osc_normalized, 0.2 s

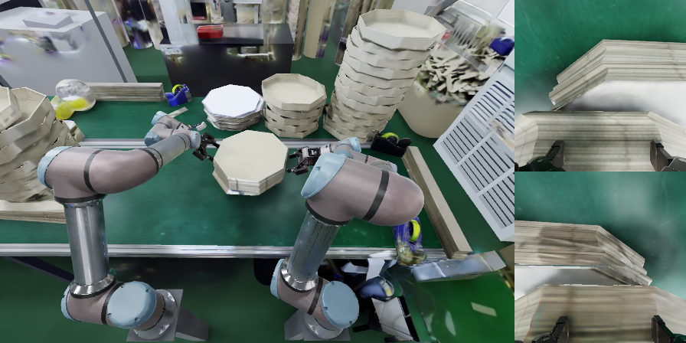R 591 -211 166, 17 82 -55, -98 20 0, 86. L 661 137 163, -17 -82 -55, 98 -20 -1, 88. Camera -116 -54 970, 63 -1 -77, 0 -100 1

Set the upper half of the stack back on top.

[0.060, -0.001, 0.003, 0.002, -0.007, -0.009, -0.95, 0.066, -0.003, 0.002, 0.000, 0.000, 0.000, -1.00]
